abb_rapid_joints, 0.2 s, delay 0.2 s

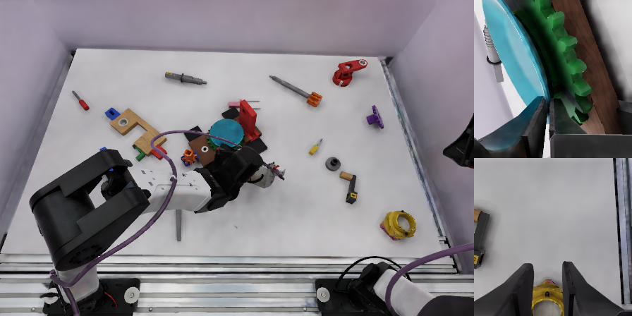R joints -41 69 74 -55 -25 -28, 258 -451 248, 71 -5 -70, -7 -100 1, 18. L joints -54 115 58 15 -35 63, 366 13 48, 82 -16 -55, -54 10 -84, 4. Camera -2 3 704, 46 -3 -89, 0 -100 3
T_ROB_R: MoveAbsJ [-41.0,69.1,73.6,-55.3,-25.4,-27.8], vmax, fine, tool0;
T_ROB_R: g_MoveTo 18.4;
T_ROB_L: MoveAbsJ [-54.2,115.3,58.2,15.1,-34.7,63.1], vmax, fine, tool0;
T_ROB_L: g_MoveTo 4.2;

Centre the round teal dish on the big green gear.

T_ROB_R: g_MoveTo 19.0;
T_ROB_L: MoveAbsJ [-54.0,115.1,59.1,14.0,-34.9,63.2], vmax, fine, tool0;
T_ROB_L: g_MoveTo 19.3;
